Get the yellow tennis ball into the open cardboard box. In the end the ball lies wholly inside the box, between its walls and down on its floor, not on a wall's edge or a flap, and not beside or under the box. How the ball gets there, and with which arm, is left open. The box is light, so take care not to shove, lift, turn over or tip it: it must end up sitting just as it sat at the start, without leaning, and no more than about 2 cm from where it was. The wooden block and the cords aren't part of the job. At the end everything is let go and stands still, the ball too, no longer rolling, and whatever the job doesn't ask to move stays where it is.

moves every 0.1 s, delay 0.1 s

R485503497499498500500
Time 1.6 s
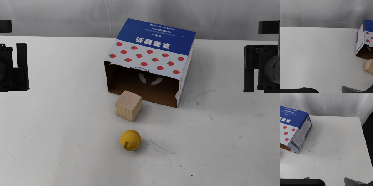C551 R571667393500568573600500501073 L424663392498564576600501502074

R471506494498495500500
R468508493498495500500
R466512490497496500500
R468516489497498500500
R464521487496498499500
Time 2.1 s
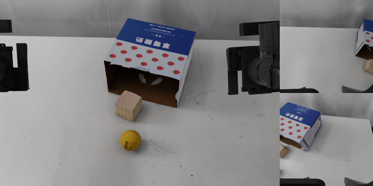C551 R559667392493568573599500510073 L424663392498564576600501502074

R476521489496500499500
R478523489495501499500
R476525489495501499500
R467529488495499498500
R475528490495499498500
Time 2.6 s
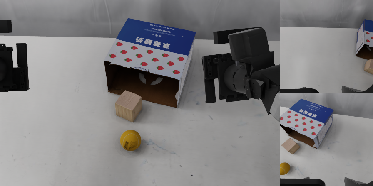C551 R545669388487568572599500517073 L424663392498564576600501502074

R477531491494500498500
R476534492494501497500
R468537490493499497500
R476533491494500497500
R478533492494500497500
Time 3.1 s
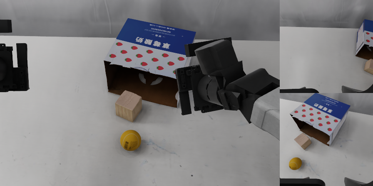C551 R532674384482570569597501524073 L424663392498564576600501502074

R477534492495500497500
R467538490495498496500
R477535490495499496500
R479536491495500496500
R478536492496500496500
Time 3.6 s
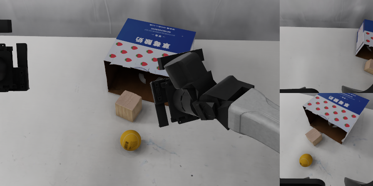C551 R520681382478572566595501530073 L424663392498564576600501502074

R470541491495498496500
R478537491495499496500
R481537493496499496500
R481536495497499497500
R477540493496498496500
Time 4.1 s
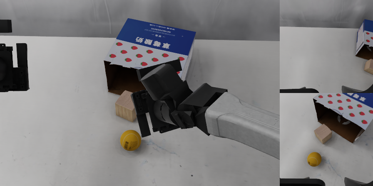C551 R509688380475573563594501535073 L424663392498564576600501502074

R480540492496498496500
R487537494496499496500
R492532497497500497500
R496531498497500497500
R497532497497500496500
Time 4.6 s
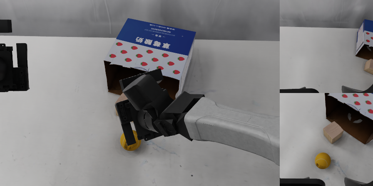C551 R501696379473574561592502539073 L424663392498564576600501502074

R498531495496499496500
R499530493496499495500
R500530492496499495500
R500530492496498495500
R500530492496498495500
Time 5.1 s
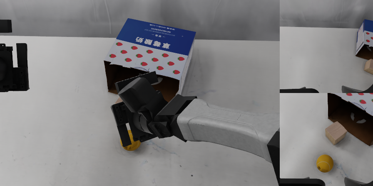C551 R498699381472574561592502539073 L424663392498564576600501502074

R503528492496499495500
R504526491496499495500
R505524490496499495500
R506524490495499495500
R506524490495499495500
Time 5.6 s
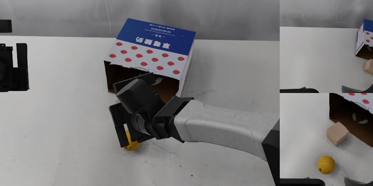C551 R497700381472574561592502540073 L424663392498564576600501502074

R507524490495499495500
R506522490496499495500
R504513493497499497500
R500504497
hold
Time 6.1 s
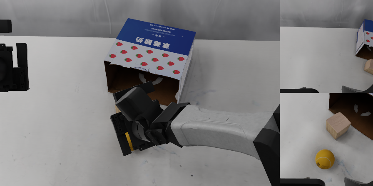C551 R498706379475577558591499541073 L424663392498564576600501502074

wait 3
R495509507
R491518514
R491518514
R490516517
R489508520503500503500
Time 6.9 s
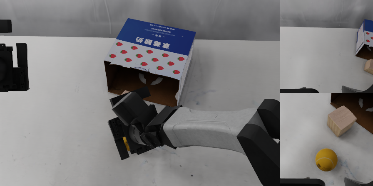C551 R497714379476580556591498541073 L424663392498564576600501502074

R488506523504500503500
R489504523504500503500
R490498521504500503500
R490494521504500503500
R490493521504500503500
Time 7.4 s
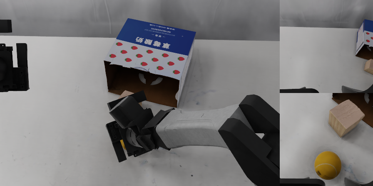C551 R495720381476580555591498541073 L424663392498564576600501502074

R492495520504500503500
R493497519504500502500
R494499518503500502500
R494498518503500502500
R495495517503500502500
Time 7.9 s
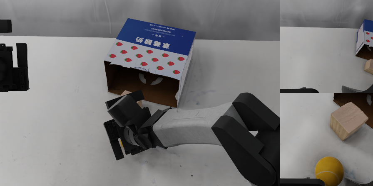C551 R493722384476580555591499541073 L424663392498564576600501502074

R495492516504500502500
R495490515504500502500
R495490515504500502500
R496491514503501502500
R496491514503501502500
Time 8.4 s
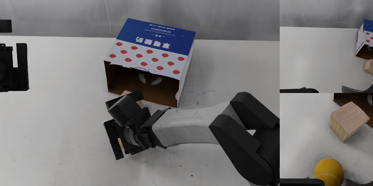C551 R493723385475579556591499542073 L424663392498564576600501502074

R497492512503501502500
R499495507
R500499502
hold
hold
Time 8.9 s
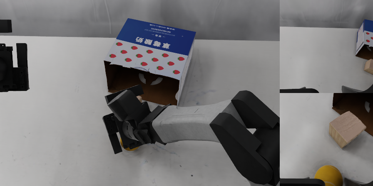C551 R492720388474577558591500541073 L424663392498564576600501502074

R500501500500500499460
R500501500500500499460
R501500500500500499460
R501500499500500499460
R502500499500500499460
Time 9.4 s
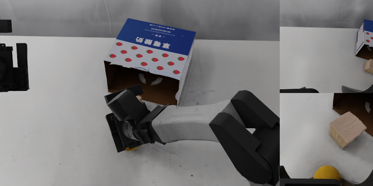C551 R492720388474577558591500541054 L424663392498564576600501502074

R501500499500500499460
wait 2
R505491501504503501490
R508482504509506503490
R514474506515509506490
R519467508520512508490
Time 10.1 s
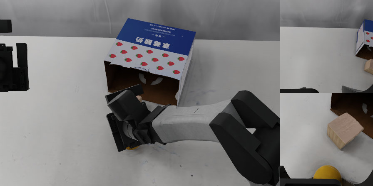C551 R493720389476576561592498539054 L424663392498564576600501502074

R521463511523514510490
R519462515525514512490
R520467516525514512490
R521470517526514511490
R523473519526515510490
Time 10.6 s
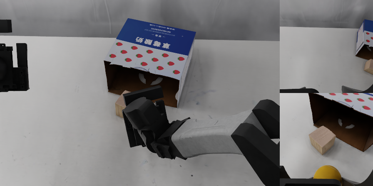C551 R503713392482558580597495525054 L424663392498564576600501502074

R523473520527514509490
R517474516521510508490
R514476517520509507490
R514480517518508506490
R517487515517509505490
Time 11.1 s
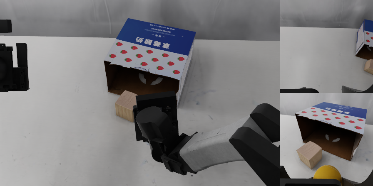C551 R508707398489535593599497513054 L424663392498564576600501502074

R518496511512508503490
R515499509510506501490
R513498508509505501490
R512498508509505502490
R513500507508505501490
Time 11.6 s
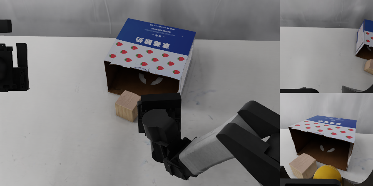C551 R510705403495522597600498506054 L424663392498564576600501502074

R513500506507505501490
R512500504506504501490
R510499501504503501490
R509500499502502501490
R509501498
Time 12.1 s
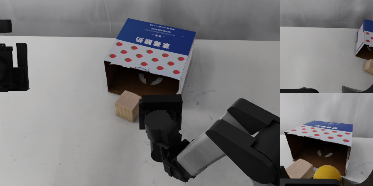C551 R512705406498515599600499502054 L424663392498564576600501502074

R509503497
R509503497
R507502497
R504500499
R501498500
